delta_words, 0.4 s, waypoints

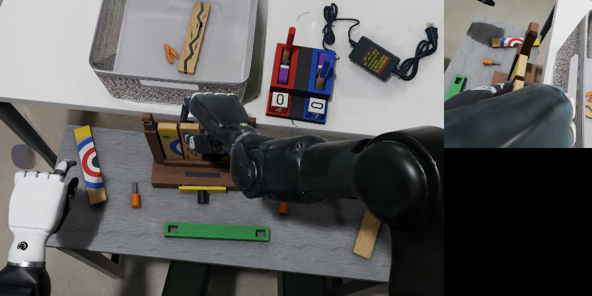R -65 762 328, -71 70 3, -14 -19 97, 12, tips -29 91 165, -31 130 175, -32 98 117, -51 101 113, -69 103 108. L -253 799 262, 17 67 72, 4 -74 67, 24, tips -12 98 168, -14 142 178, 0 104 118, 20 108 119, 38 109 119. Camera 875, 0 93 36, 100 0 0

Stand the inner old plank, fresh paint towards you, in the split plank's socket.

R up 35 tipaway 0 close 12 L right 0 tipaway 0 open 5t500501500i500499500r500500500
